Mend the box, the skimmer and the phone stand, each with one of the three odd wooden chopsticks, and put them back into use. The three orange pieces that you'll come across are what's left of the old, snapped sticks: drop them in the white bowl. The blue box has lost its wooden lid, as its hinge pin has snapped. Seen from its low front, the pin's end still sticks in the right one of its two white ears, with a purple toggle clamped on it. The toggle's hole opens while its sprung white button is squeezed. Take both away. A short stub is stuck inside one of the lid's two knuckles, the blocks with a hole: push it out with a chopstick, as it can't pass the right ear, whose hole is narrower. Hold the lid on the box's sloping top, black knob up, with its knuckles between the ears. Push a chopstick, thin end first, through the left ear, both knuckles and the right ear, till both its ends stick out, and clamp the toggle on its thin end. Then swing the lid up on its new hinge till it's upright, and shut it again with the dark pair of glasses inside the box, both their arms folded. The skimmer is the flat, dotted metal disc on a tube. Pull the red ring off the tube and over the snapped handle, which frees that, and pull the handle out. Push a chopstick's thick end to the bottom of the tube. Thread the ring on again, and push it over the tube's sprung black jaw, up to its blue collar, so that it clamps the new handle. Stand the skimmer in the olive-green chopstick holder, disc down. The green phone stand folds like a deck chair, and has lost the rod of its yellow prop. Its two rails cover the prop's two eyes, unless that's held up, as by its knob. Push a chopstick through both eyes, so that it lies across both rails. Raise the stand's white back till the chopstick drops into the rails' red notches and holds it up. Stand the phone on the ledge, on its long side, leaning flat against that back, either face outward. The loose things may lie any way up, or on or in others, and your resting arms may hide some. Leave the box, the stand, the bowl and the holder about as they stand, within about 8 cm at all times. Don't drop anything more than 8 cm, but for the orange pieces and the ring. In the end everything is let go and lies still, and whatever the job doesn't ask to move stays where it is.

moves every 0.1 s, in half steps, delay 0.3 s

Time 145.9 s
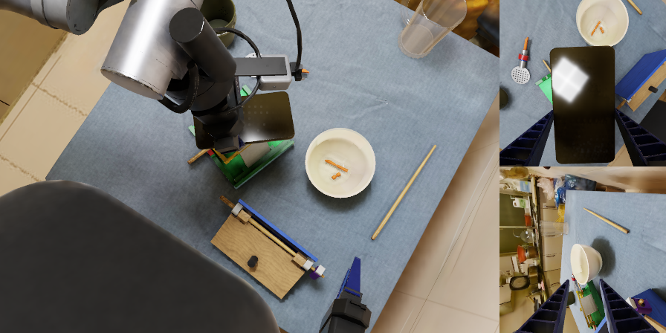C580 R545689238539547579492587452042e500620129 L503673294532594491503489401083e420603315

R483464567518488500493 L551496503499520498490
R489478539512492501500 L530496502500512500490
R489480539510494502500 L531498504499512498490
R484476553513492503500 L541500501497522499490
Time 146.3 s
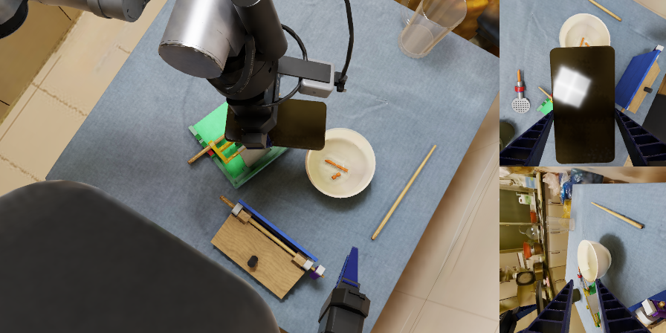C580 R543684248534540585495591459030e503624130 L514672294531594484486488402083e430605314

R483466567517488503500 L552496500497524499490
R489480539510492502500 L531496504499512498490
R491482539510494502500 L531498504499510498490
R484474553514492502500 L544498502497520499490
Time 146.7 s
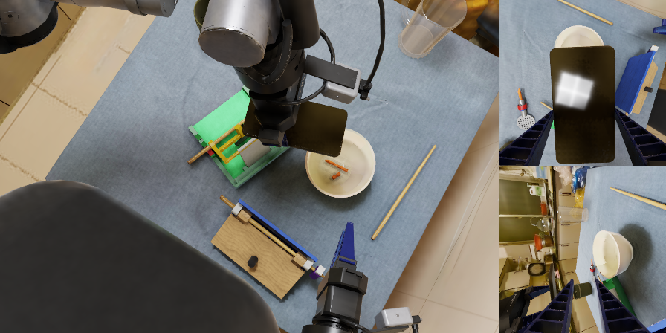C580 R541679258528533590496594467030e508629133 L522672294529593478472487405083e439605312

R484470560516490501500 L547496500497520499490
R491482539510492502500 L531496504499510498490
R491484531508494503500 L526494502499510498490
R491484531507494501500 L525494501497512499490
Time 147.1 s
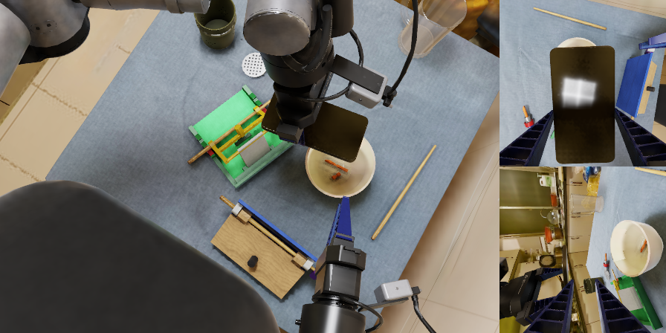C580 R538674267523525594497597475030e513635137 L529673295527593474460486409083e448605309

R490486530507494501500 L527494500497510499490
R492490524505496502500 L521496502500506500490
R494492519505498502500 L518496500500506500490
R495492516505498502500 L513496500499506498490
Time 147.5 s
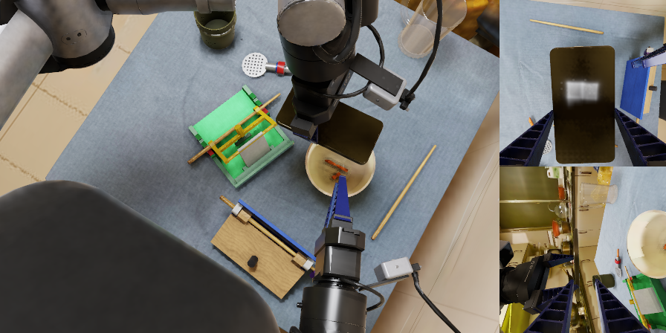C580 R536671273519520596498598480030e517639140 L534673295525592471453485413083e454605306

R496494513 L511496499
R497494511503498501500 L509496500498504501490
R497496508 L511494499
R497496508503498501500 L510494502499502498490
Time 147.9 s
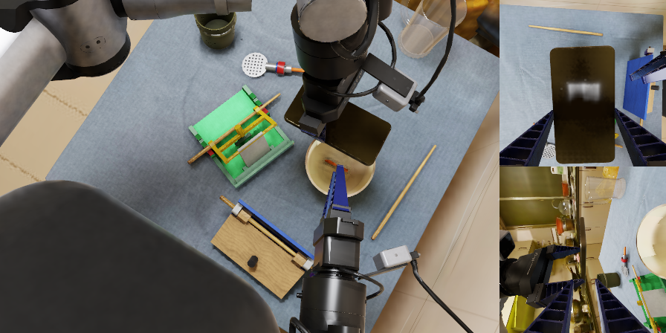C580 R536669276518517597497598483030e518641142 L536673295524592470450486415083e458604304

R496496509 L509496500
R497498508 L508496498499502498490
R498498505 L507496496
L504494498
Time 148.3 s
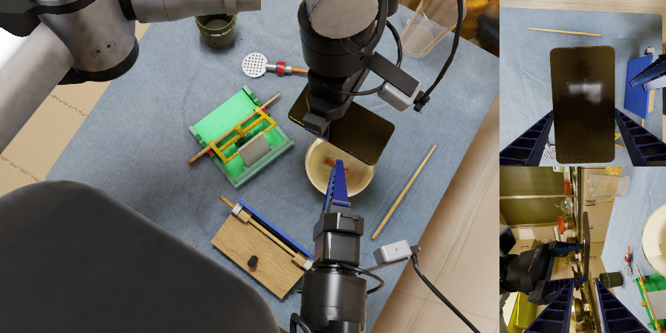C580 R535668278516516597497599484030e519642143 L537673295524592469448485416083e460604303

L502496499
L502496499
L502496499
L502496499
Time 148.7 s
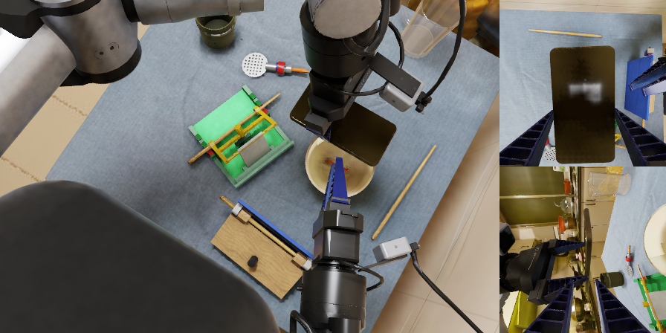C580 R535668278516516597497599484030e519642144 L538672295524592469447485416083e460604302

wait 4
R504506516501498502500
R507512528
R509514527
R506512521500498500500
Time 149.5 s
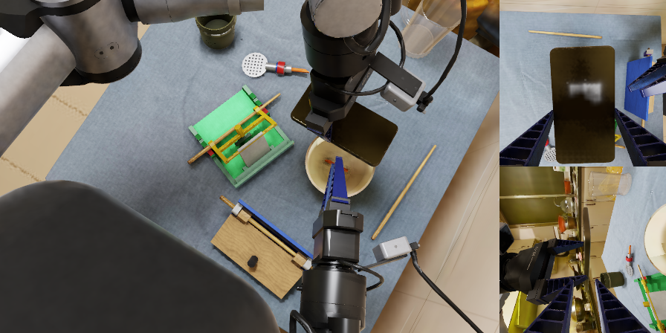C580 R535668280516516598497599485030e520643145 L538672295524592469447485416083e460604302

R503508519
R503506514
R502506513
R504506512
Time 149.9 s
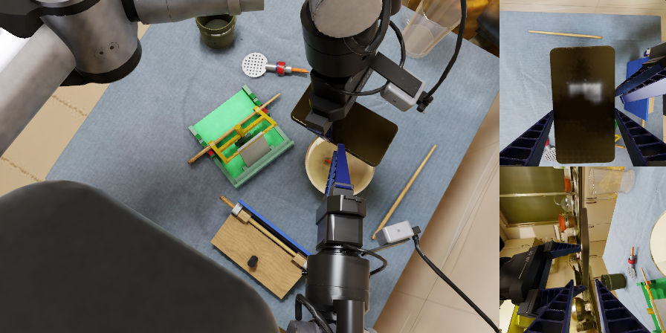C580 R537670285515515598497599485030e522646149 L538672295524592469447485416083e460604302

R503506510
R503506510
R503506510
R503504505500500500470
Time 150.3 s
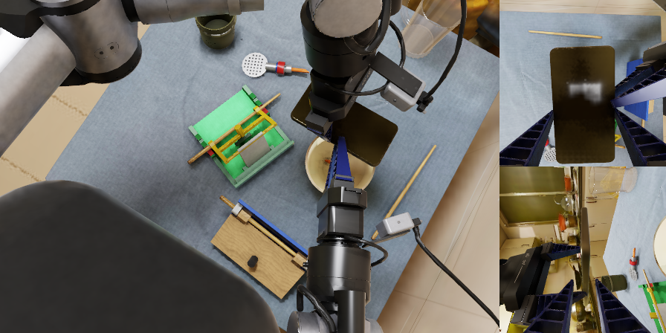C580 R537670287514515598497599485030e523648152 L538672295524592469447485416083e460604302

R503504501500500500470
R502504499500500500484
R500502500500500500493
R500502500500500500493
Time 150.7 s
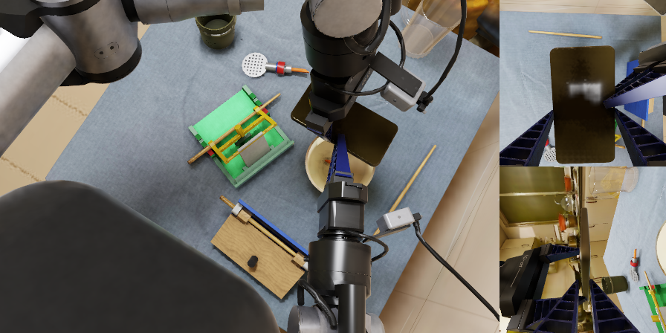C580 R537671288514515598497599485008e523649153 L538672295524592469447485416083e460604302

R500502500500500500493
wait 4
L500500500500500500514
L500500500500500500514
L500500500500500500511
R500496500
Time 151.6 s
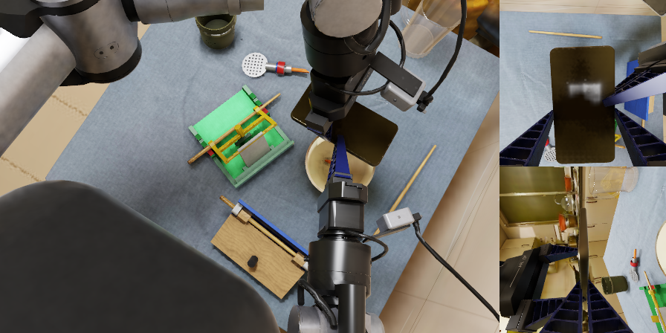C580 R537671288514515598497599485008e523649153 L538672295524592469447485416089e460604302

R500496500
R500496500
R500496500
hold
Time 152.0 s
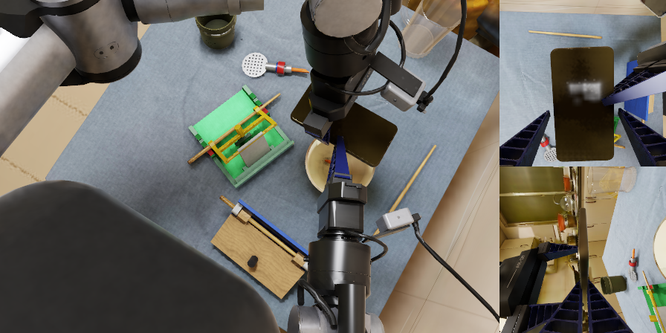C580 R537671288514515598497599485008e523649153 L538672295524592469447485416095e460604302

hold
L495482507
L490464512
L490454516
L489454514
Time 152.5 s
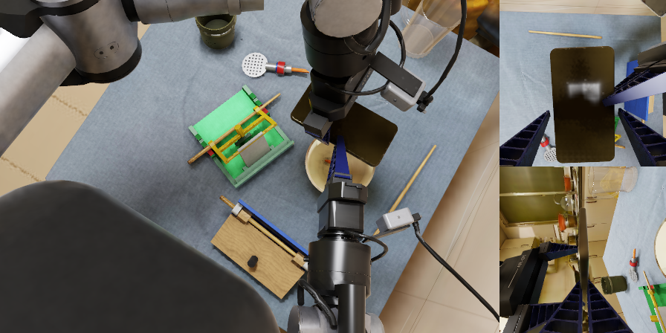C580 R537671288514515598497599485008e523649153 L538671295524592469447485416095e460603303

L494474510
L499492503
hold
hold
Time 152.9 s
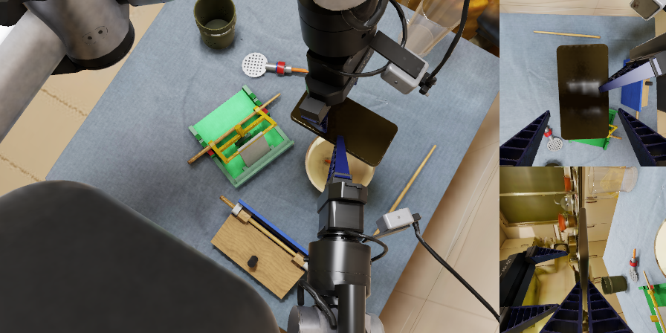C580 R537671288514515598497599485008e523649153 L536663298524592469447485416095e458599304

R504496494499502485493
R507492487499502467493
R510492484499502462493
R510492484501504462493
R508492485501504462493
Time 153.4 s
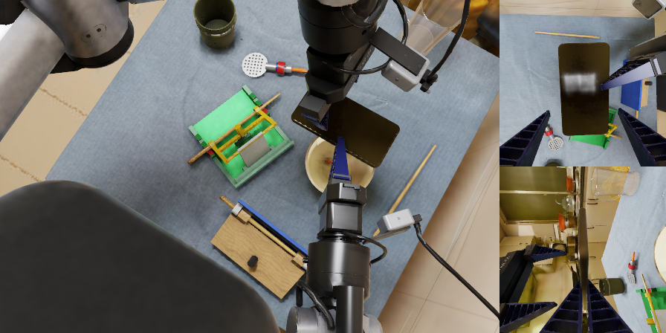C580 R538670287517513598513598485008e520648152 L536663298524592469447485416095e458599305

R508494485499502462493
R508496485499502462493
R508494485499502462493
R507500483496502462493
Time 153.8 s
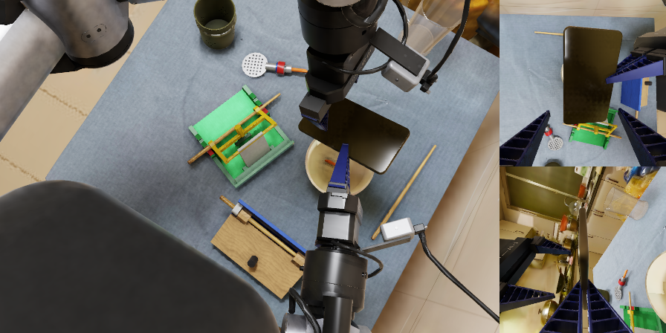C580 R539669284522508597537592484008e516647150 L536663298524592469447485416095e458599305

R510502484496502462493
R510502484497502463493
R510502484494502462493
R507504483494502462493
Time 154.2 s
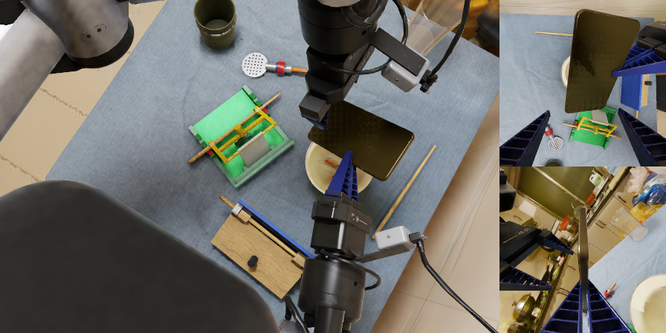C580 R541667280524502597565574483008e512646148 L536663298524592469447485416095e458599305

R508502485494502462493
R510506484494500462493
R510504484494500462493
R509506482492500462493
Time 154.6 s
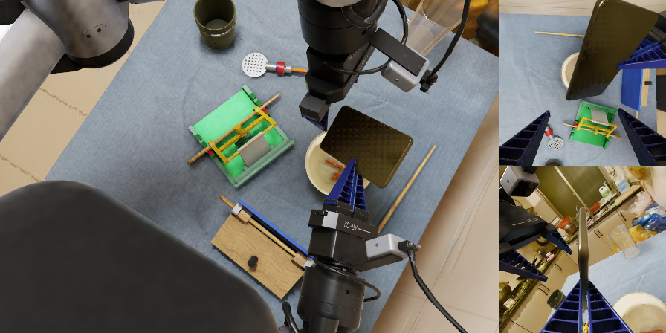C580 R543667277525498597583552480008e509644146 L536663298524592469447485416095e458599305

R508506485493500463493
R508504485493500463493 L501500493491488505460
R508506485491498464493 L503500487481474507460
R510504484490498463493 L504498487479468506460
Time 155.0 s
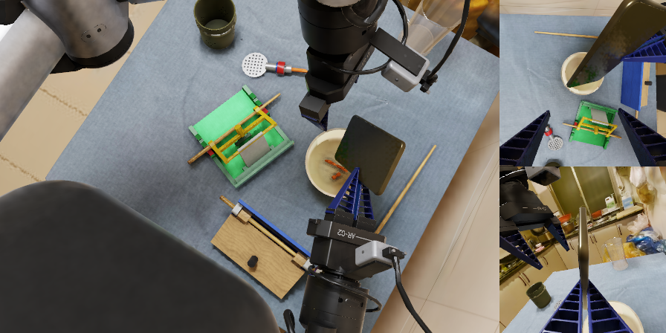C580 R544667274523496597594525479008e507643145 L536663297524592468449484416088e459600304

R510504484490498463493 L504498487479468506467
R507502483490498463493 L507498487476468506479
R507502483490496463493 L508498489476466506492
R508500485490496463493 L507500487479466506500
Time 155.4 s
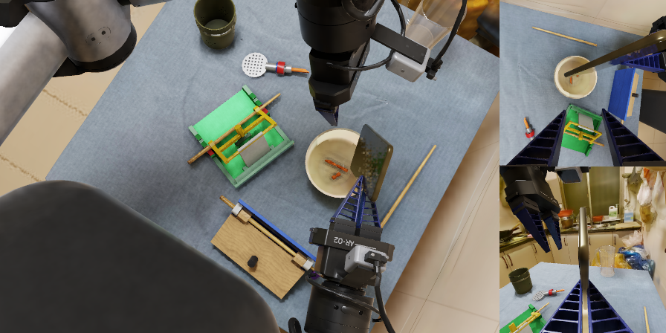C580 R546667271521496598598500479008e507642144 L536663294526588461467470411038e458601304

R508502485488496463493 L504498487479468506500
R508500485488496463493e519486484 L504496487479468506500
R510500484488494463493 L505498488479468506500
R508502485487494466493 L506498486478470505500
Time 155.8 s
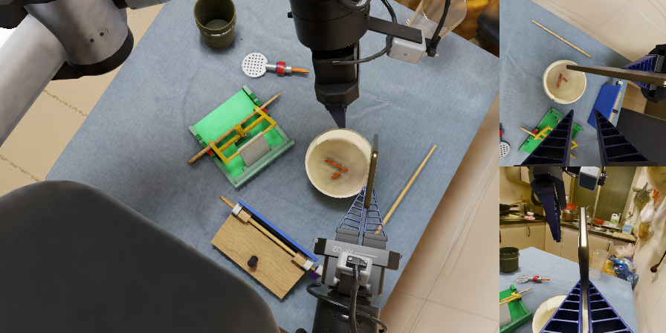C580 R547667268516499599593468484008e508639141 L537663291533582453494452413030e456605305

R508502485486494464493 L504498487478468505500
R508502485486494464493 L505496488479468506500
R510502484486494464493 L504496487479470506500
R510502484486494464493 L506496486478468505500
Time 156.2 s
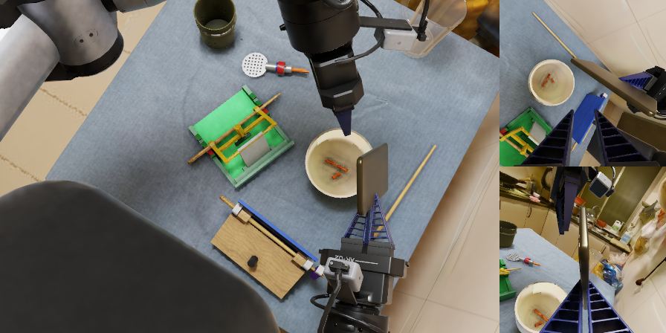C580 R548667265512504599584446491008e512637138 L538663289539576449514440421030e452608307

R510502484485494463493 L504498487479468506500
R507500492492498480493 L504498487479470506500
R504500498 L504496487479468504500e467534501
L504498487478468505500e463534499
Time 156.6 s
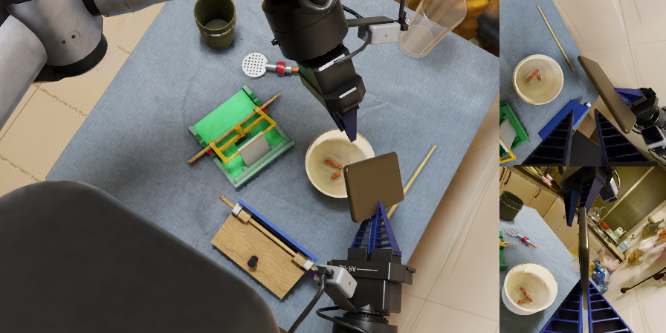C580 R549668262509511599566425502008e514634135 L539662286548570447535430438030e445613308

L504496487478470505500
L505496488479468506500
L504498487480468506500
L500500491490484503500
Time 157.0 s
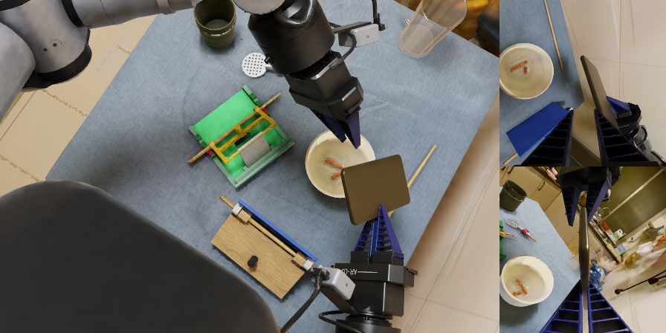C580 R550667262509511599565424502008e515633135 L541662283558564449552423464030e438618308

L498500492490486503500
L504498494487480505500
L501502493487480505500
L501500493488480504500
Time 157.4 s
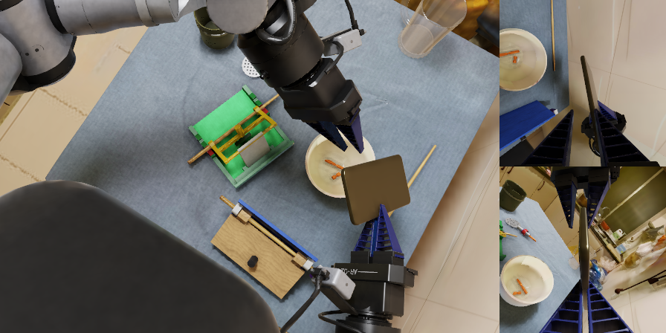C580 R550667262510511599565424502008e515633135 L541661281563561452559422479030e434621308

L501500493487480505500
L502498490486480503500
L500500496494488501500
hold
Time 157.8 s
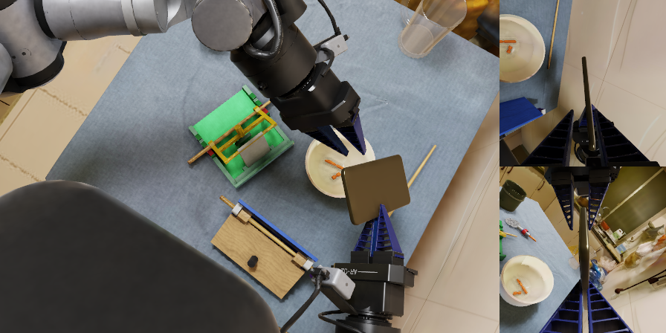C580 R550668262510511599565424502008e515633135 L542662279569558456564423499030e430622308

hold
hold
hold
hold
